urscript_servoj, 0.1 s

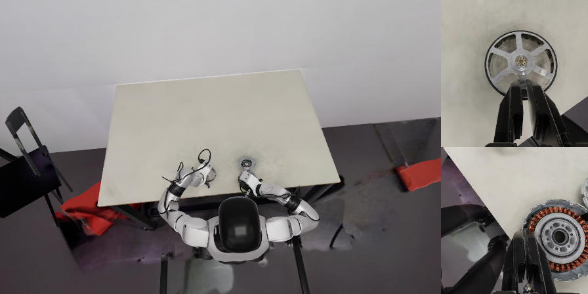R joints -20 -55 31 -34 53 53 5, 242 -61 37, 41 59 -69, 82 -58 -1, 2. L joints -44 47 -23 -12 -88 89 32, 297 123 57, 41 -19 -89, -61 -79 -11, 7. Camera -123 45 1114, 48 0 -88, -5 -100 -2
servoj([-0.3488, -0.9613, 0.5384, -0.5994, 0.9265, 0.9208, 0.0958]) # right
rq_move(247) # right
servoj([-0.7766, 0.8240, -0.3993, -0.2149, -1.5409, 1.5528, 0.5629]) # left
rq_move(233) # left

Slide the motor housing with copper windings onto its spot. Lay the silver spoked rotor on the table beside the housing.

servoj([-0.3561, -0.9638, 0.5440, -0.5905, 0.9184, 0.9192, 0.0996]) # right
rq_move(255) # right
servoj([-0.7231, 0.8700, -0.4115, -0.3542, -1.5426, 1.5184, 0.4851]) # left
rq_move(255) # left
